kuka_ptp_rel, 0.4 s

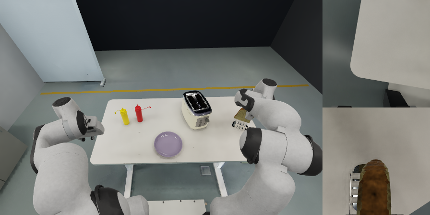R joints -15 14 -9 -108 4 132 -45, 593 -508 183, 16 -6 -99, 89 -43 17, 15. L joints 20 -26 11 -139 5 113 63, 347 473 252, -1 0 -100, 19 -98 0, 35. Camera -83 61 961, 68 2 -74, 0 -100 -2

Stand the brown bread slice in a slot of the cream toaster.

R: PTP_REL {A1 0.03, A2 -0.89, A3 -0.01, A4 0.41, A5 -0.23, A6 -1.29, A7 0.15}
R: GRIP(17.5)
L: PTP_REL {A1 0.00, A2 -0.03, A3 0.06, A4 -0.15, A5 -0.02, A6 0.11, A7 0.07}
L: GRIP(36.0)
